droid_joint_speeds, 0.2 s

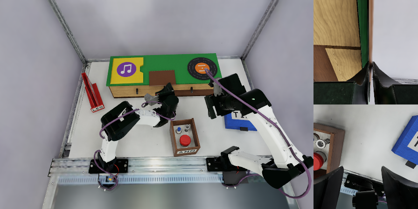R joints 25 60 75 -74 3 4, 192 -225 236, 46 17 -87, 34 -94 0, 65. L joints -55 114 59 46 -66 -98, 395 -18 168, 98 19 -8, 8 1 100, 5. Camera -178 35 956, 50 1 -87, -1 -100 -2

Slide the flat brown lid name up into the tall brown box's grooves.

[0.00, 0.00, 0.00, 0.00, 0.00, 0.00, 0.31, 0.00, -0.05, 0.02, -0.09, 0.01, 0.02, 1.00]
